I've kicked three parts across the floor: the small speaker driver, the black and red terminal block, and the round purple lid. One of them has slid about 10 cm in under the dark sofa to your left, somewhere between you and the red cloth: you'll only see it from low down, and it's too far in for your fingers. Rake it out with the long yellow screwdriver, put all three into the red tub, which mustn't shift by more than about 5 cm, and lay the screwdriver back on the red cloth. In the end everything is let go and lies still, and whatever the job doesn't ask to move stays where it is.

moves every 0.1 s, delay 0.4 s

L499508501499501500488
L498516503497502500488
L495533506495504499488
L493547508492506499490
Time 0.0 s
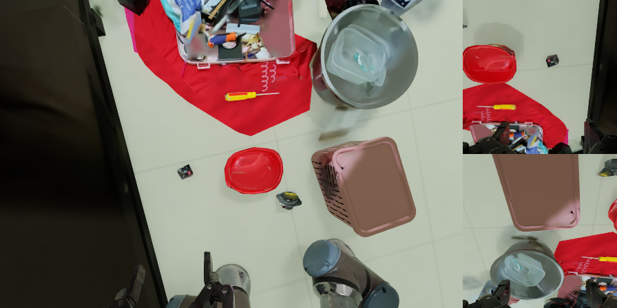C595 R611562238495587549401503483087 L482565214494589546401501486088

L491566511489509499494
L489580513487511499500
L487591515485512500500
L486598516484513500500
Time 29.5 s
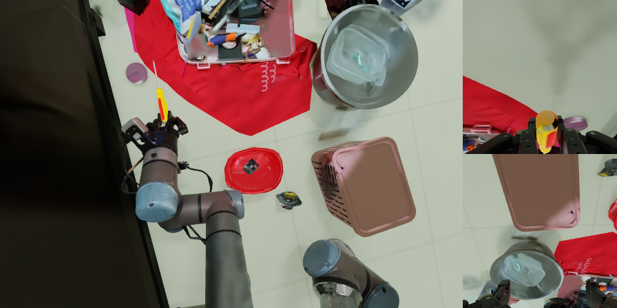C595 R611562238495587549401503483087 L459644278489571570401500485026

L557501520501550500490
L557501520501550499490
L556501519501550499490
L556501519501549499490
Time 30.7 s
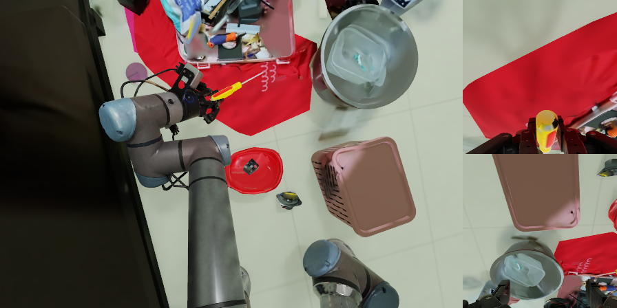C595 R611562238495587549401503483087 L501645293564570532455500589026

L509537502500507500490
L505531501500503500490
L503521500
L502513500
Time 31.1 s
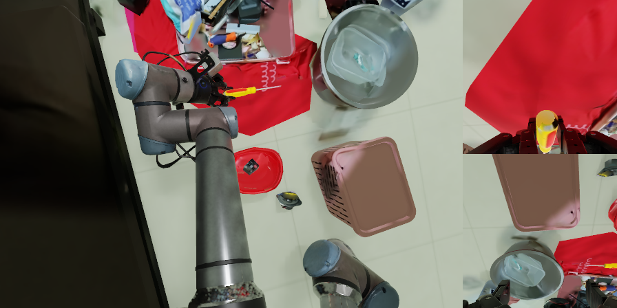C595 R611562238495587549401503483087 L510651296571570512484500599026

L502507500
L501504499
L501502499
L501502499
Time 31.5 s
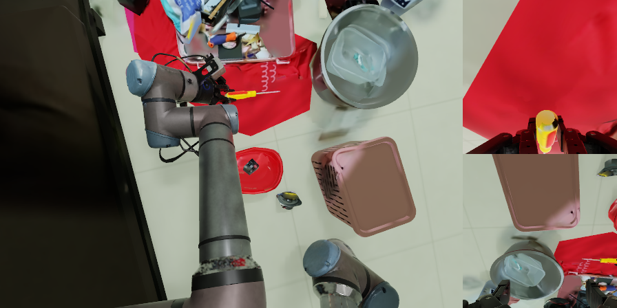C595 R611562238495587549401503483087 L512659297571570509488500599026

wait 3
L501500500500500500540
L501500500500500500540
L501499500500500500540
L501499500500500500540
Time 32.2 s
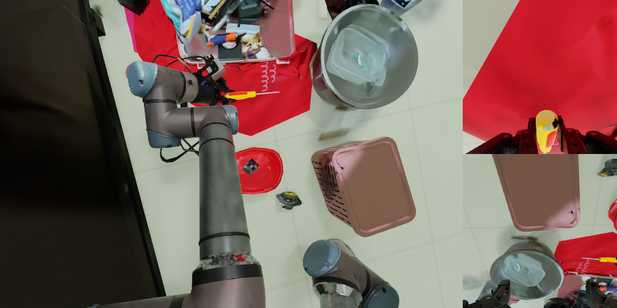C595 R611562238495587549401503483087 L512660297571570509488500599026

L500490500500500500540
L500481500500500500540
L489468503499498504529
L478456506499497508522
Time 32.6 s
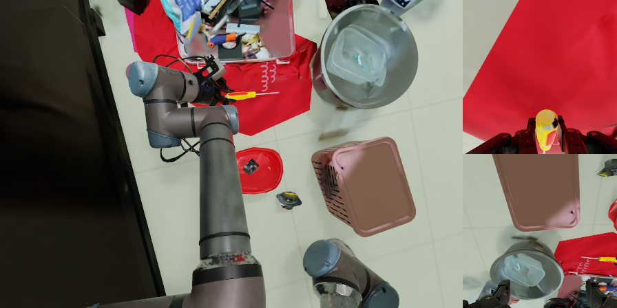C595 R611562238495587549401503483087 L512660296571570509488500599035

L452462513497492518521
L429470519496489526513
L411481524494485533500
L399489526492483537500
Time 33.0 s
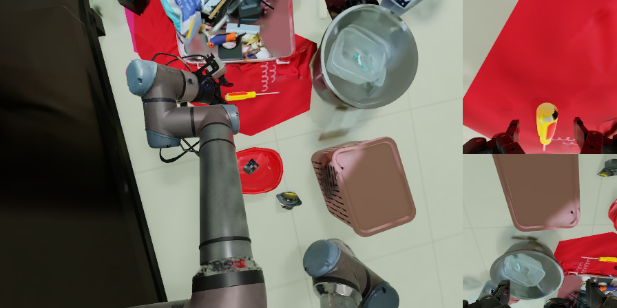C595 R611562238495587549401503483087 L512656297571570509488500599070

L392494527490482538500
L388496528489482539500
L387498528487482539500
L387499527485482539500
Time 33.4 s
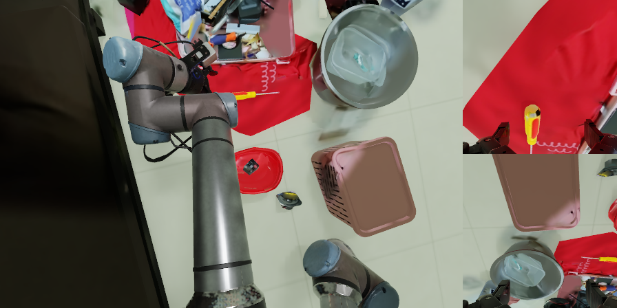C595 R611562238495587549401503483087 L497650301556582511480501598087

L389498526484482538500
L391498525483482537500
L403497522484484532500
L414497519485486528500
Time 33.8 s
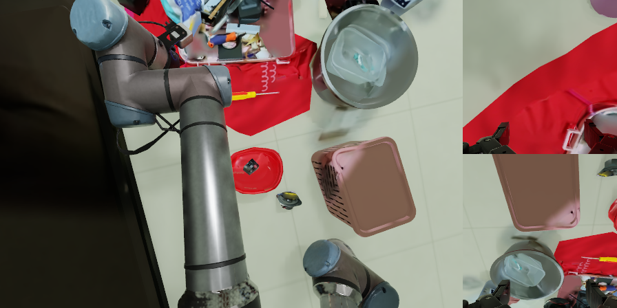C595 R611562238495587549401503483087 L472649308525596509465501594087

L434498514488489521500
L450498510491492516500
L467499506494495510500
L480499503496497506500
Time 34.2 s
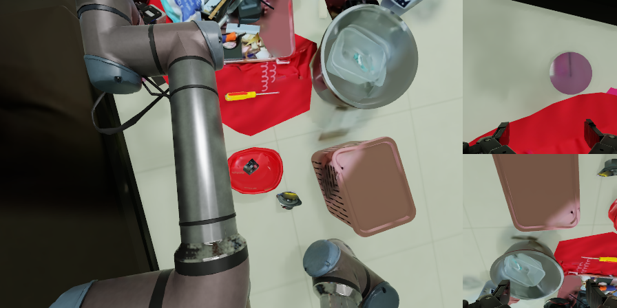C595 R611562238495587549401503483087 L446649314494600496452500588087

L489500501498498503500
L494500500
L496500499
L497500499
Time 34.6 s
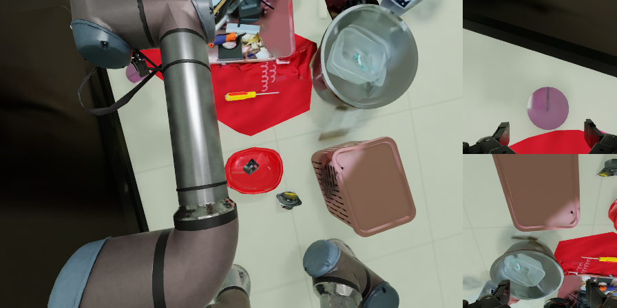C595 R611562238495587549401503483087 L433649317480597487446500584087

L497499499
L498499499
L498499499
L498499499
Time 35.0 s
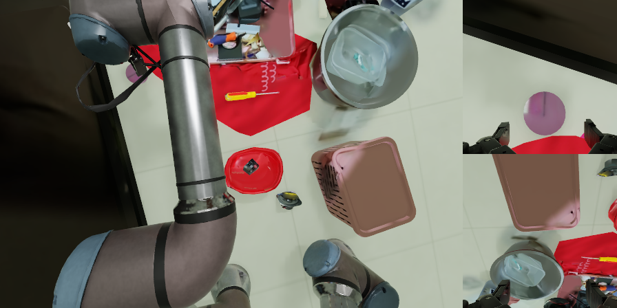C595 R611562238495587549401503483087 L431649317479597486445500583087

L498500500
L498500500
L498499500
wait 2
L498508499
L497516498
L495530497
L493541495
L492543494
L492542494
L493535495
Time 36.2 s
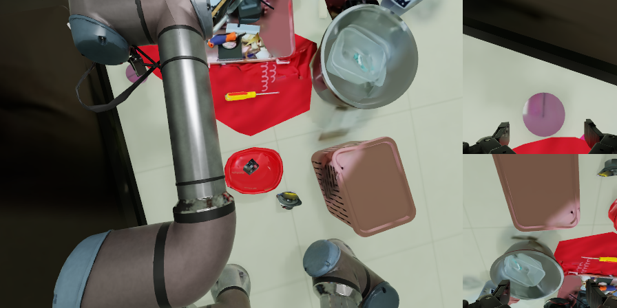C595 R611562238495587549401503483087 L431650317479597486444500583087

L494529495
L496520497
L497513498
L498507498
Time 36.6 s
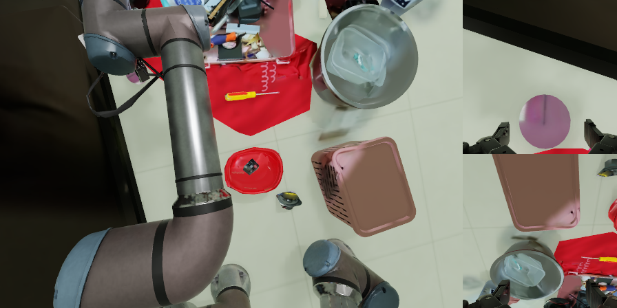C595 R611562238495587549401503483087 L429659316479597486444500583087

L499504499
L499502499
hold
hold
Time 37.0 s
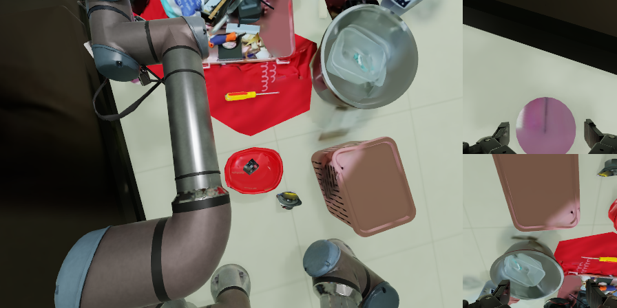C595 R611562238495587549401503483087 L428665315479597486444500583087

hold
L499501499500500500460
L500501499500500500460
L500501500500500500460
hold
L500499500500500500460
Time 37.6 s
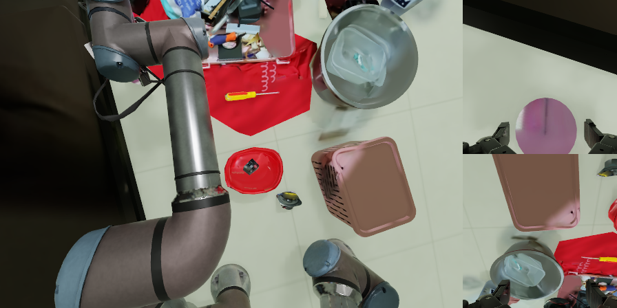C595 R611562238495587549401503483087 L428665315479597486444500583087

L500499500500500500460
L500499500500500500460
L500499500500500500460
hold
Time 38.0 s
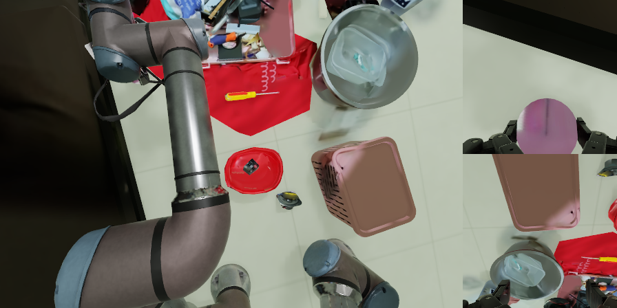C595 R611562238495587549401503483087 L428665315479597486444500583071

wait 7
L502492501
L504484502
L514470498500498500490
L523458494500496500490
L540454478500491500490
L553454464500486500490
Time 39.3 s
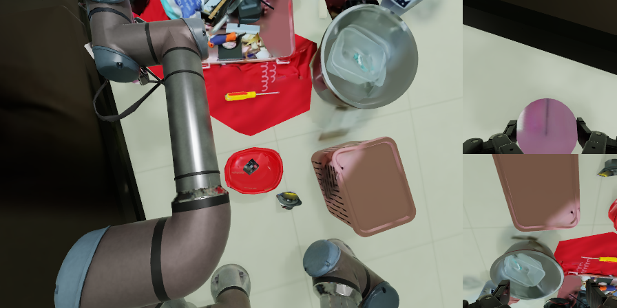C595 R611562238495587549401503483087 L428665315479597485444500583071

L564459449500482500490
L571463440500480500490
L575466434500478500490
L577467432500478500490
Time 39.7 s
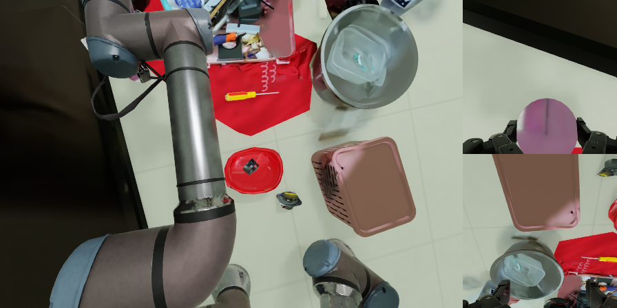C595 R611562238495587549401503483087 L433656313479597485441500581071

L578468430500477500490
L579469430500477500490
L580472429500477500490
L580475428500477500490
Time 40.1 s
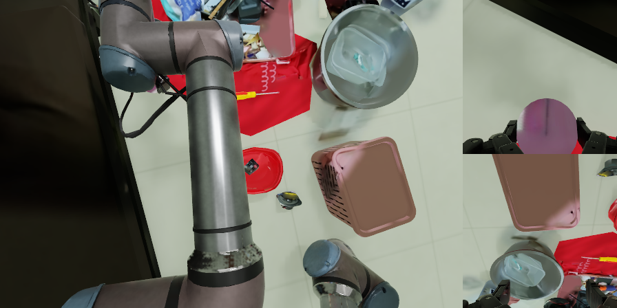C595 R611562238495587549401503483087 L449646300482597482429500571071

L581481427499477500490
L581486426499476500490
L582492426499476500490
L582496426500476500490
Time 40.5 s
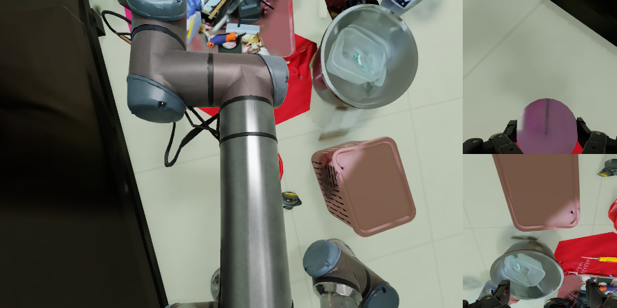C595 R611562238495587549401503483087 L468639284486597479417500556071

L582498426500476500490
L582500426500476500490
L580501428500476500490
L577501429500477500490
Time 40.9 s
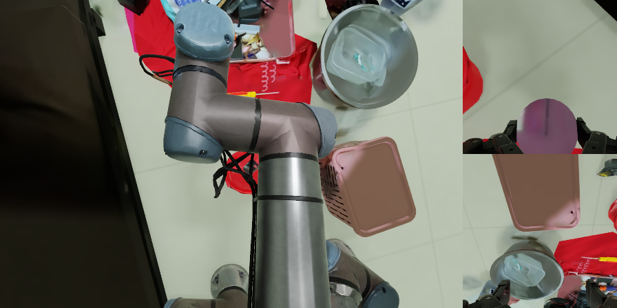C595 R611562238495587549401503483087 L488635267490597476408500538071

L568501437500480500490
L560501444500482500490
L546501457499486500490
L535501468499490500490
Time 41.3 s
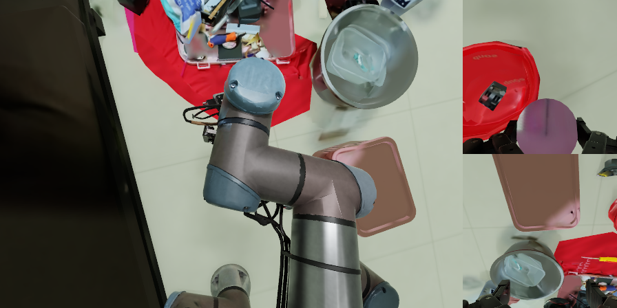C595 R611562238495587549401503483087 L507634250495597475402500519071

L522501479499493500490
L513501488500496500490
L507501493
L504501496
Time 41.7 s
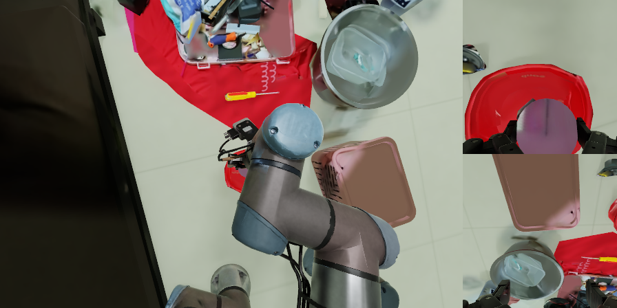C595 R611562238495587549401503483087 L522634236499597475400500504071

L502501498
L501501499
hold
hold
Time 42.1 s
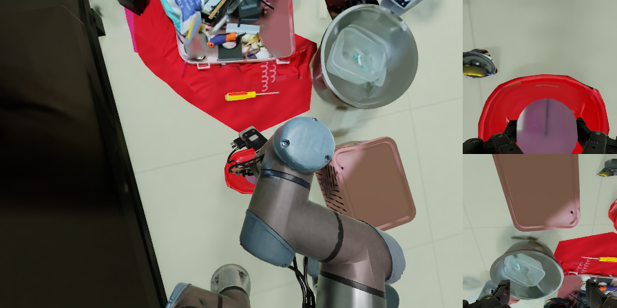C595 R611562238495587549401503483087 L526634232500597474400500499071

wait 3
L501510499
L501519499
L501534500
L501547500
L500549500
L500547500
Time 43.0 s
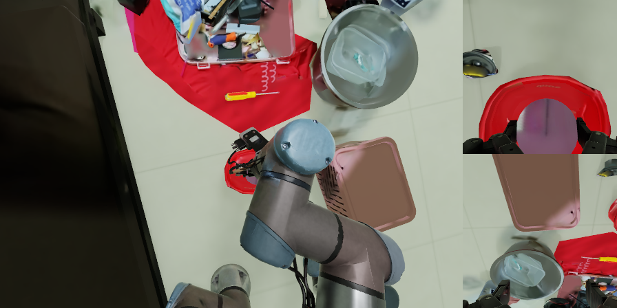C595 R611562238495587549401503483087 L527635232500597475400500499071

L500539500
L500532500
L500522500
L500514500
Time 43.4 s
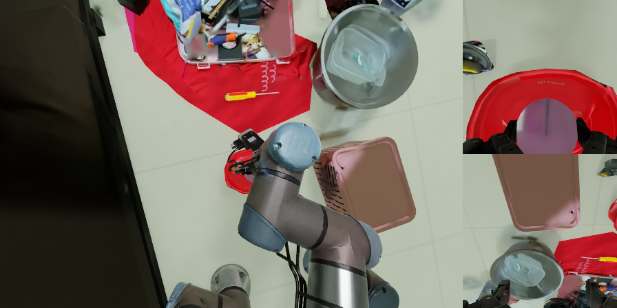C595 R611562238495587549401503483087 L527644232500597475400500499071

L500507500
L500504500
hold
hold
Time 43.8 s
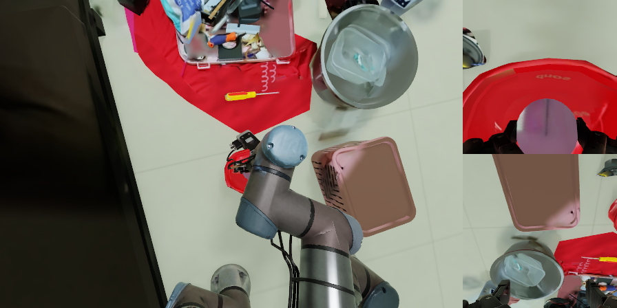C595 R611562238495587549401503483087 L527652232500597475400500499071

hold
hold
hold
L500498500499500500517
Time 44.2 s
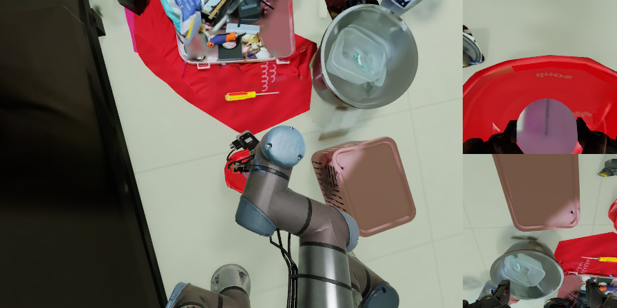C595 R611562238495587549401503483087 L527654232500597475400500499071

L500498500499500500517
L500497500500500500517
L500498501500500500517
L499490501500500500517
L500482501
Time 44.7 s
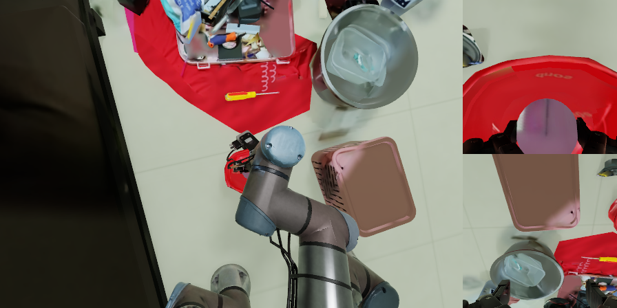C595 R611562238495587549401503483087 L527654232500597474400500499071

L501466500
L503452498
L520448485501497500500
L536448473502495500500
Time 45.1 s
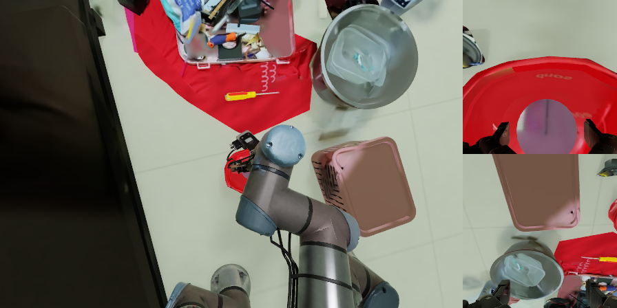C595 R611562238495587549401503483087 L527653232500596474400500499087

L554463459502492500500
L567478449502491500500
L572496444502490500500
L573508444502490500500
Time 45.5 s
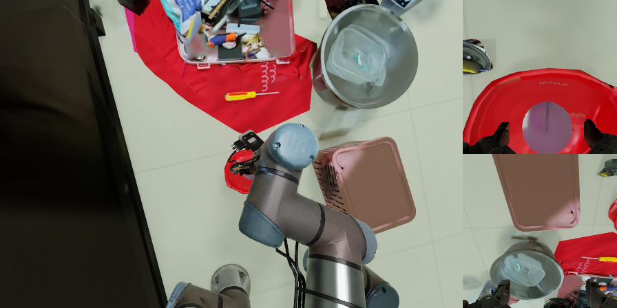C595 R611562238495587549401503483087 L528644231500596474400500498087

L565515450502491500500
L556518456502492500500
L543516466501494500500
L531513475501495500500
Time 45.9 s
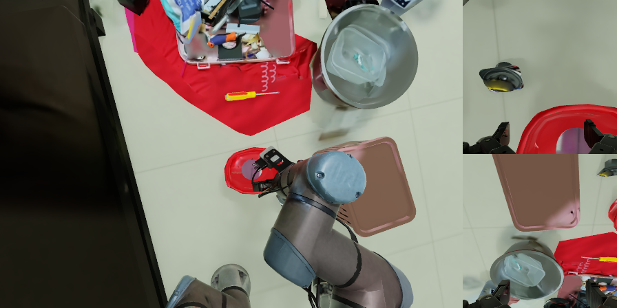C595 R611562238495587549401503483087 L543637220502597475400500491087

L520509484501497500500
L512505491
L506502495
L503501498
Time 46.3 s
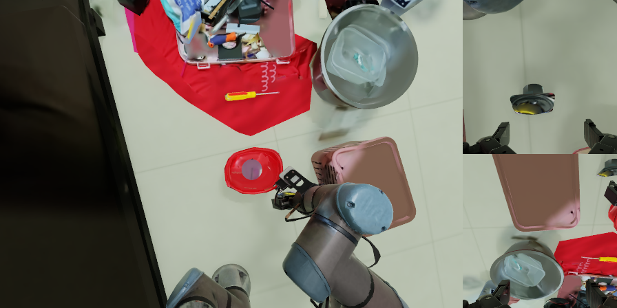C595 R611562238495587549401503483087 L557641209503597477401500485087

hold
hold
hold
hold
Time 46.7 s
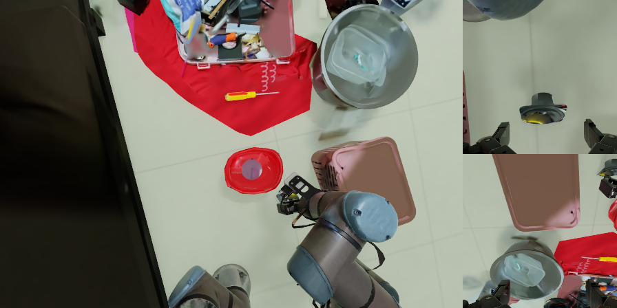C595 R611562238495587549401503483087 L561643206504597478402500483087

L500507499500499500500
L501516498500498500500
L501529495500497500500
L502540493500496500500
L502542492
L502541492
L501534493
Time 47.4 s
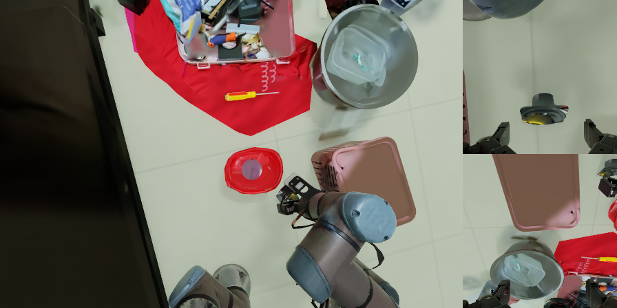C595 R611562238495587549401503483087 L561644206504597478402500482087

L501528494
L500519496
L500512497
L500507498
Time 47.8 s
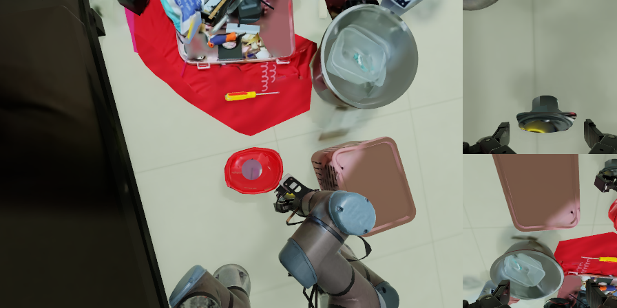C595 R611562238495587549401503483087 L562654204505597478402500479087

L500504499
L500502499
hold
hold
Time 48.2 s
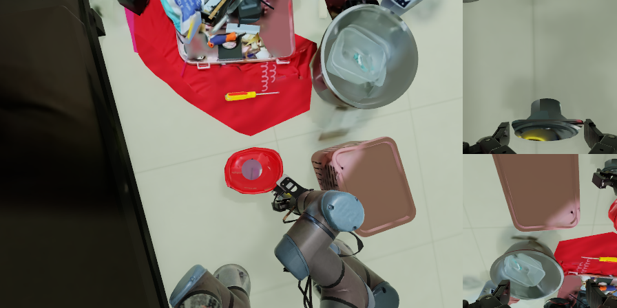C595 R611562238495587549401503483087 L562659203505598478402500479087

hold
hold
L500499500500500500460
L500499500500500500460
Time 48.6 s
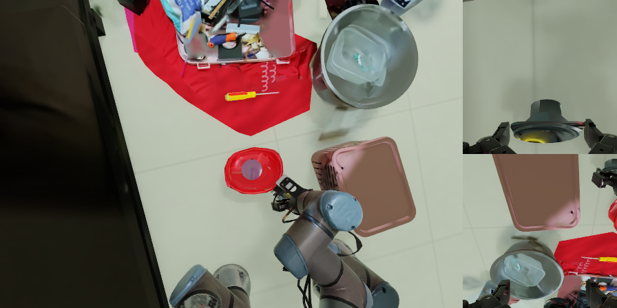C595 R611562238495587549401503483087 L562660203505597478402500479087

L500498501500500500460
L500498501
L500498501500500500460
L500495501500500500460
L500496502500500500460
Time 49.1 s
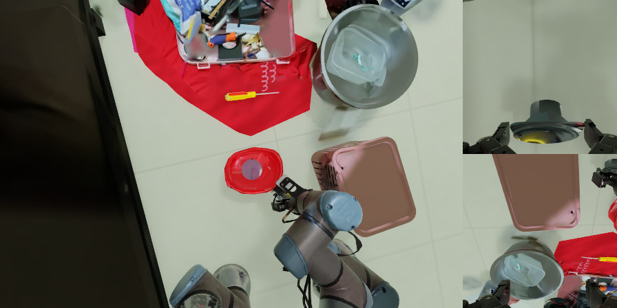C595 R611562238495587549401503483087 L562660203504597478402500479083

L500496502500500499460
L500497502
L500498501
hold
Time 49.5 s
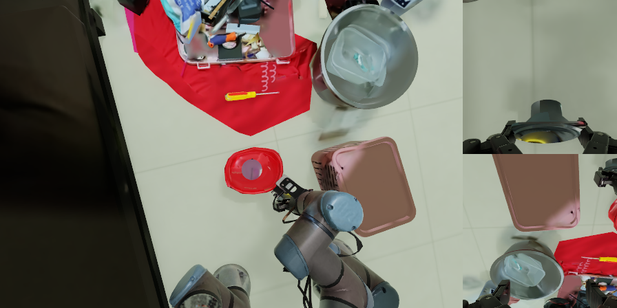C595 R611562238495587549401503483087 L562659203504597478402499479074

hold
hold
hold
L500492502501500500490
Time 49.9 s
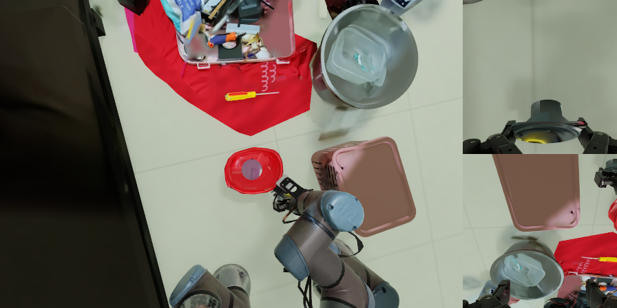C595 R611562238495587549401503483087 L562659203505597478402500479074

L500483503
L498466505503500501490
L497450507504501501490
L487435515507501502490
L477424522510502502490
L462426533515503503490
L448431542518504504490
L441446547526503505490
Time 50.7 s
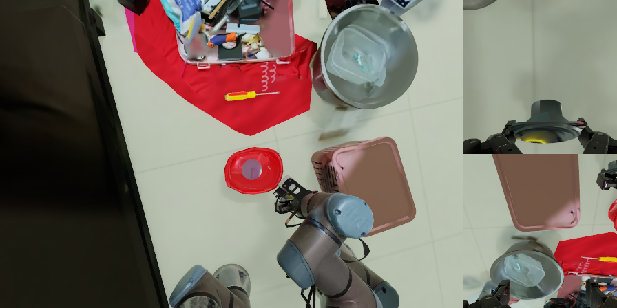C595 R611562238495587549401503483087 L561652204505598480402500479074

L439459550533503507490
L441474549539502508490
L445484547543501508490
L448491545545500508490
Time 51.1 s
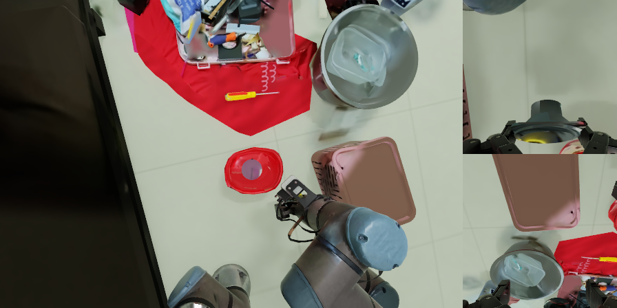C595 R611562238495587549401503483087 L554634211502600491402500481074

L452494543546500508490
L459505536541500507490
L465515530537500506490
L476528520528500505490
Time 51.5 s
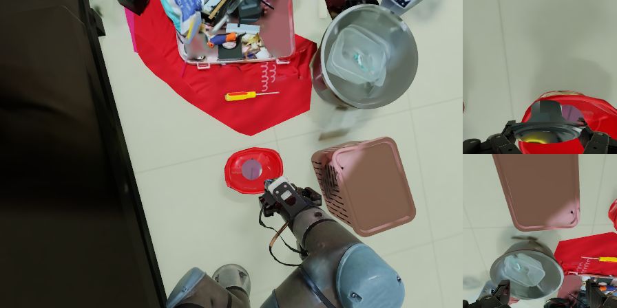C595 R611562238495587549401503483087 L539627223496598521401500483074

L484539512520500503490
L491541506513500502490
L495540502509500502490
L497534500505500501490
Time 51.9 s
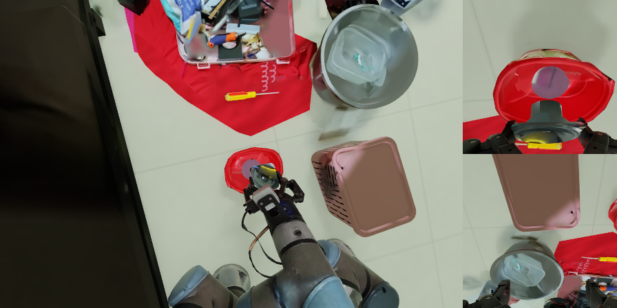C595 R611562238495587549401503483087 L529628233491584553401500483074

L498528500503500501490
L499519499
L500512500
L500507500
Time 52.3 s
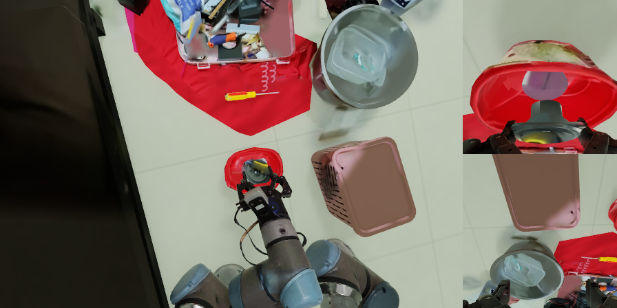C595 R611562238495587549401503483087 L527637235489576564401500484074

L500504500
hold
hold
hold
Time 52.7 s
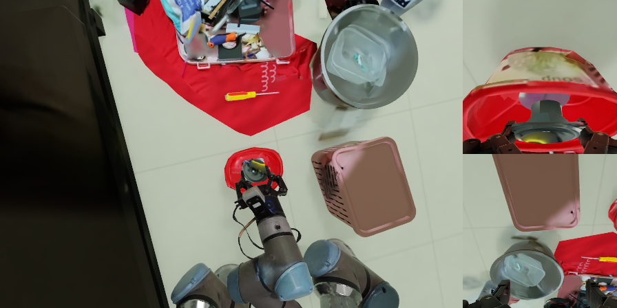C595 R611562238495587549401503483087 L526643235489575566401500484074

hold
hold
hold
hold
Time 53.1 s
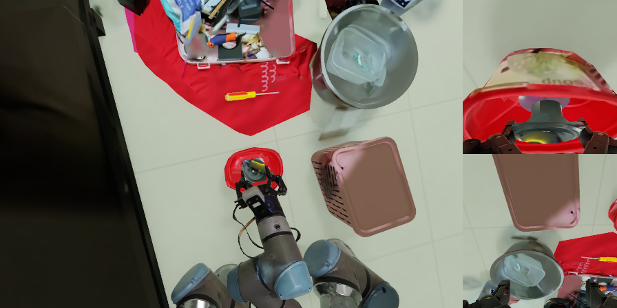C595 R611562238495587549401503483087 L526643235489574566401500484074

L500499500500500500514
L500499500500500500514
L500498500500500500514
L500498500500500500514
L500488500500500500514
L501479500
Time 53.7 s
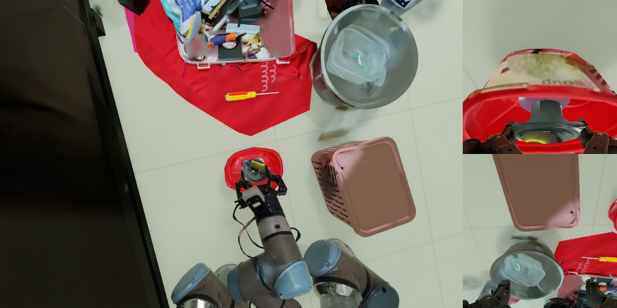C595 R611562238495587549401503483087 L526643235489574566401500483074

L501460498496500499500
L502444495493500498500
L502435491487500497500
L501431487482500497500
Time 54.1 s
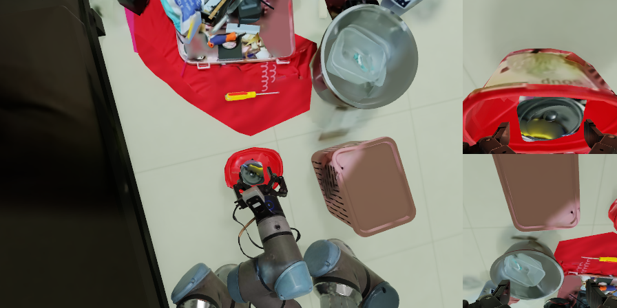C595 R611562238495587549401503483087 L526643235489574566401500483087

L500440487483500497500
L500451487485500497500
L499467491490500498500
L499479494494500499500
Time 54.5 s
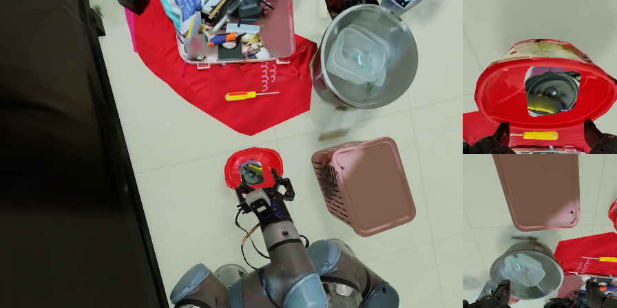C595 R611562238495587549401503483087 L527632234490578562401500483087

L499489497497500499500
L499494498
L500497499
L500498500
